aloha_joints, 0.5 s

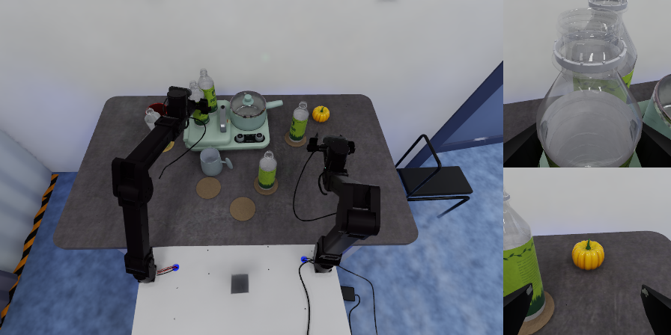R joints -10 86 37 39 0 0, 440 -381 167, 96 -17 -23, -18 -98 0, 87. L joints -15 121 104 -2 0 -2, 611 132 227, 90 -25 -35, -26 -96 2, 64. Camera -198 -42 977, 53 -3 -85, -5 -100 0
[-0.257, 2.121, 1.809, -0.037, 0.009, -0.029, 0.73, -0.169, 1.507, 0.642, 0.673, 0.003, -0.003, 0.99]

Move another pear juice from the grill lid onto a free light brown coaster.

[-0.350, 1.729, 1.399, 0.004, 0.085, 0.003, 0.67, -0.169, 1.507, 0.642, 0.673, 0.003, -0.003, 1.00]
